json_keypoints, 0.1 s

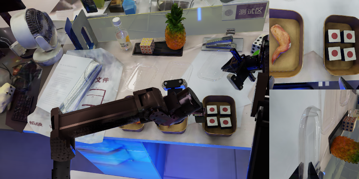R 534 -255 70, 28 78 -56, 21 51 83, 6. L 271 -111 154, 54 -14 -83, -1 -99 16, 74. Camera -121 -192 834, 55 31 -77, 18 -95 -24
{"right": {"points": [500.6, -348.9, 137.1, 531.0, -261.5, 59.7, 536.5, -248.3, 81.0]}, "left": {"points": [206.3, -93.7, 254.2, 270.3, -157.3, 162.0, 271.1, -64.1, 146.7]}}

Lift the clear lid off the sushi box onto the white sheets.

{"right": {"points": [501.8, -346.2, 119.3, 532.1, -262.4, 38.0, 537.5, -249.1, 57.4]}, "left": {"points": [209.1, -94.6, 259.3, 277.5, -159.5, 171.2, 277.1, -66.3, 153.3]}}
